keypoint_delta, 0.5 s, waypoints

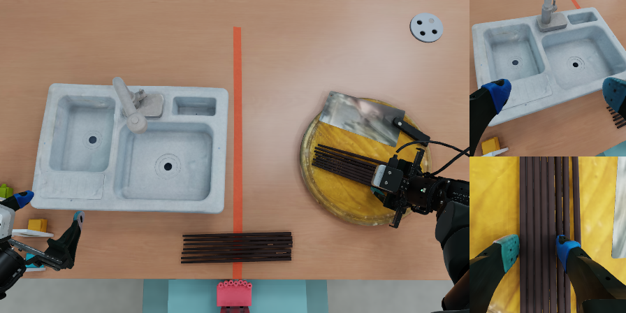R 317 828 148, -41 85 34, 34 -21 92, 34. L -300 637 70, 35 50 79, 93 -11 -35, 92. Camera 869, 0 97 24, 100 0 0

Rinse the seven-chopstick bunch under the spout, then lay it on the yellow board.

R499501501496504486506497513 L500500500500499500500499500
